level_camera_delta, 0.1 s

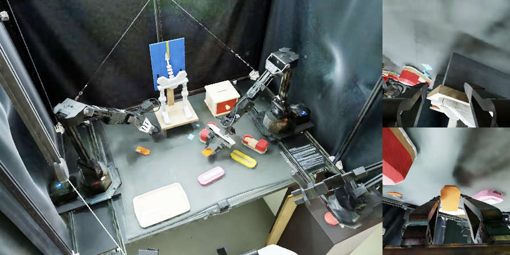R 85 1105 887, -50 82 -29, 73 21 -65, 35. L -173 1075 993, 67 69 26, -58 27 77, 49. Camera 1153, 0 73 68, 100 0 0

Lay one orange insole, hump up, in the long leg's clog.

R490497495503496513487 L512518478492496508501
